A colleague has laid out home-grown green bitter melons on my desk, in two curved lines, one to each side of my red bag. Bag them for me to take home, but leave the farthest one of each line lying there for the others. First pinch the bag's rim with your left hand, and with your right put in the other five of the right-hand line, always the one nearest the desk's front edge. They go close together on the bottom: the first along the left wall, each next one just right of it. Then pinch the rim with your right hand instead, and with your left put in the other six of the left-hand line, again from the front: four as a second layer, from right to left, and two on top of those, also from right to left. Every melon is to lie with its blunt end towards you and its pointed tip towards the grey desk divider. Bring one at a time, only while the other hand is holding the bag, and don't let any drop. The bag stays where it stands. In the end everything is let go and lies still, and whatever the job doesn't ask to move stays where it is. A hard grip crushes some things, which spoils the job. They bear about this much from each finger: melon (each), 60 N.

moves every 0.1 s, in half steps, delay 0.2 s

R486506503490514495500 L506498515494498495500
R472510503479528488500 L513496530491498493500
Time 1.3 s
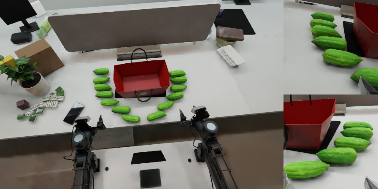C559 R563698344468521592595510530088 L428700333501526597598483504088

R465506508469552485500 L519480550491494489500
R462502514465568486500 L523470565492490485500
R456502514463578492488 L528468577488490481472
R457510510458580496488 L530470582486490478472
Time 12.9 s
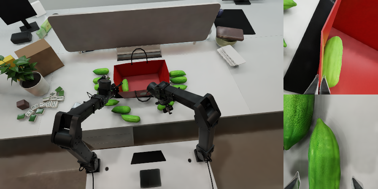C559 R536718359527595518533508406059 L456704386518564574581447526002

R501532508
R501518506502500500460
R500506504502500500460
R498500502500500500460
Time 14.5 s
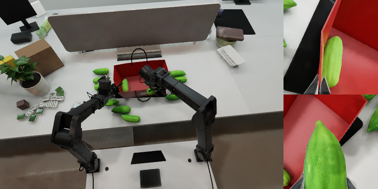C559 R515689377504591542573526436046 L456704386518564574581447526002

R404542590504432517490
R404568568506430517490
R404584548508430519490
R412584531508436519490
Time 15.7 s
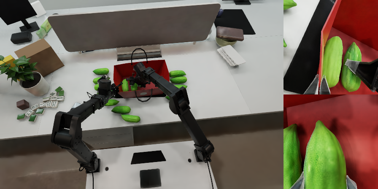C559 R483723402458587527591542507046 L456704386518564574581447526002

R486500499501496506490
R486498499501496506490
R488498497500496504490
R488500497
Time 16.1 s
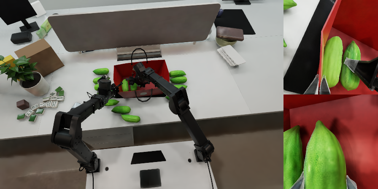C559 R482723403457586527590542508046 L456704386518564574581447526002

R490500497
R492498495
R494500495
R496500498
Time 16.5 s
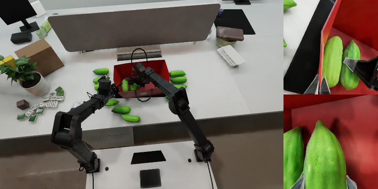C559 R481723403456586527590543509046 L456704386518564574581447526002

hold
hold
hold
R500498500500500500514
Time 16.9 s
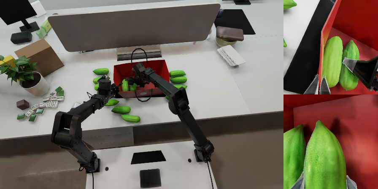C559 R481723402456586526589544509046 L456704386518564574581447526002

R500498500500500500505
R510482497
R524464497502498498500
R557440492505482490507
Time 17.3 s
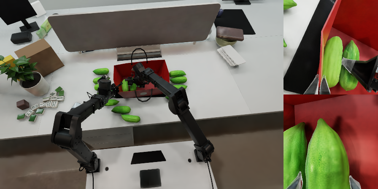C559 R480723401455586525589544510053 L456704386518564574581447526002

R583420491507466487507
R608422487508454479507
R615432482509444473500
R615434476511440473505
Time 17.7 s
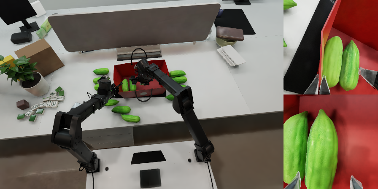C559 R490714399457588520589539523058 L456704386518564574581447526002

R612434469513436473500
R612434469517436476500
R614438472521436476500
R618454470523436476500
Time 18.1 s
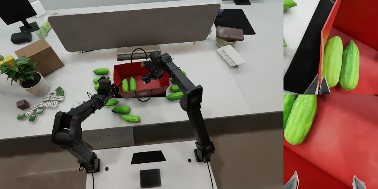C559 R511702395465593510579523557063 L456704386518564574581447526002

R618468466525436474500
R614488464529436477500
R610500467534434481500
R600524470535432488500
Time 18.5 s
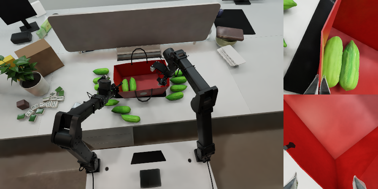C559 R532695387473596509552506585063 L456704386518564574581447526002

R589542471535432490500
R569560473533432493500
R551568475530434497500
R532562483526444501500
